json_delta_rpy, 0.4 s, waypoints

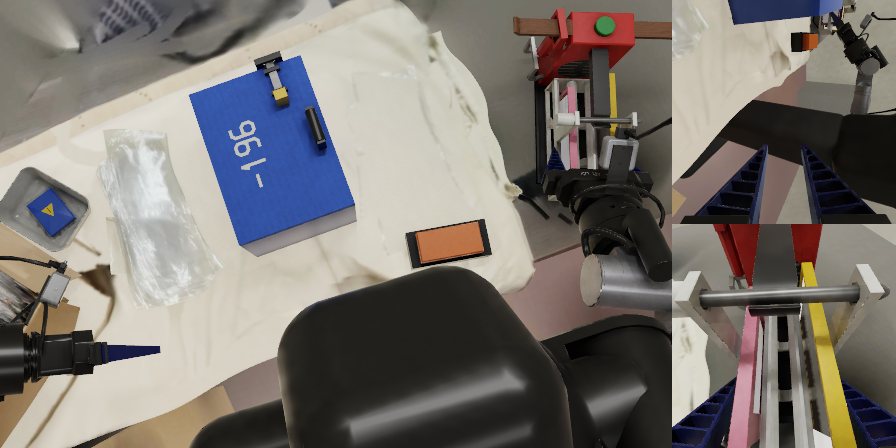R 284 -443 72, 77 -26 -59, -32 -95 -1, 88. L 189 254 152, -16 -89 -44, -8 -43 90, 36. Camera 125 9 1110, 16 -5 -99, -30 -95 0

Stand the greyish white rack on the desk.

{"right": {"position": {"x": -4.0, "y": 1.8, "z": 11.0}, "rotation": {"roll": 0.1, "pitch": 0.5, "yaw": -0.1}, "grip": 0.46}, "left": {"position": {"x": -0.1, "y": 0.1, "z": -0.1}, "rotation": {"roll": 0.1, "pitch": 0.0, "yaw": 0.0}}}
